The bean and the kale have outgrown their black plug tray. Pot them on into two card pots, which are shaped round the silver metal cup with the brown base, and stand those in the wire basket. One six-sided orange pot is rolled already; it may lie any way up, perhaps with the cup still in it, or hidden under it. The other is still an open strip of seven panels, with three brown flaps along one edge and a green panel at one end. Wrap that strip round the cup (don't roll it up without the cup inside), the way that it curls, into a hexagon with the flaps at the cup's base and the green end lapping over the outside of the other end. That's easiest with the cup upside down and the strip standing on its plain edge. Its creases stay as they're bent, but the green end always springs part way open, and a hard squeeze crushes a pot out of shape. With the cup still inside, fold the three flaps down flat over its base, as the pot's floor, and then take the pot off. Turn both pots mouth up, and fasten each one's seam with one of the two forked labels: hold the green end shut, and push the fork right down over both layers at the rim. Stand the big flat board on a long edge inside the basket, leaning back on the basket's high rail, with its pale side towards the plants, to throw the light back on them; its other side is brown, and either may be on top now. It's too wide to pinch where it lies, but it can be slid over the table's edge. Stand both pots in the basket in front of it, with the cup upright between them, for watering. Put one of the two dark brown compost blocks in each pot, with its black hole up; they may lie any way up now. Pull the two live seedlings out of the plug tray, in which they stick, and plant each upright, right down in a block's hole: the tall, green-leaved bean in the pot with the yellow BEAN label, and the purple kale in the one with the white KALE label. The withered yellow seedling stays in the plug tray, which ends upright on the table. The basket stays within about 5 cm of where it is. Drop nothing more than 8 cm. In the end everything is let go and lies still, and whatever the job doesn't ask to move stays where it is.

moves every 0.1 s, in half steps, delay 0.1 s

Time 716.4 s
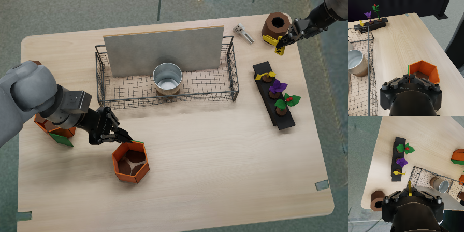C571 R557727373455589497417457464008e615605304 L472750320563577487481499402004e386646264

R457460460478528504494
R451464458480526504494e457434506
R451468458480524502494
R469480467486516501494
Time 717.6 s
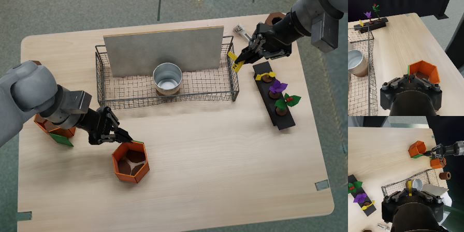C571 R530712355443582492419445522008e600581305 L472750320563577487481499402004e386646264

R459486464486516503494e509492491
R459486462486518503494e519498490
R447480463483524507494
R455484462488516505494
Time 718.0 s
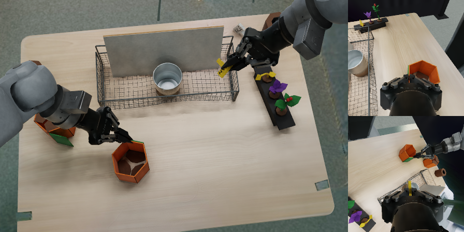C571 R522709349439579494426446540008e600579303 L472750320563577487481499402004e386646264

R455484464488516505494e513498493
R447480459484524505494e519504492
R453482464486518505494
R453490460486518505494
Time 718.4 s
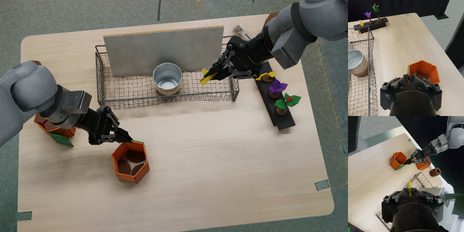C571 R512706343436576496435449556008e602578302 L472750320563577487481499402004e386646264

R447492463481524506494
R459494462486514505494e504508502
R463504467486518505494e508516505
R455510466481528506494
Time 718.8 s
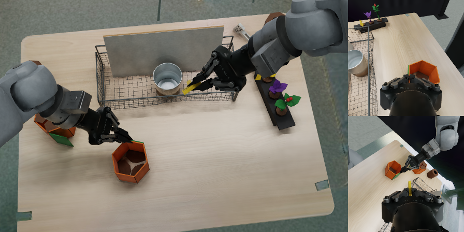C571 R502704337432573498447454571008e602579303 L472750320563577487481499402004e386646264

R453516460477528508494
R461518463477528508494
R467522469477530508494
R467526467477530508494
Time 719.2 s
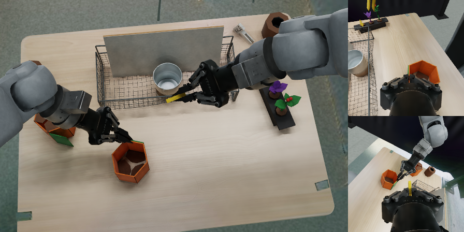C571 R494707331428570503467463587008e602584305 L472750320563577487481499402004e386646264

R467530469477530506494e511552515
R467534469477528506494e513558517
R464534471477530508494
R468536471477530508494
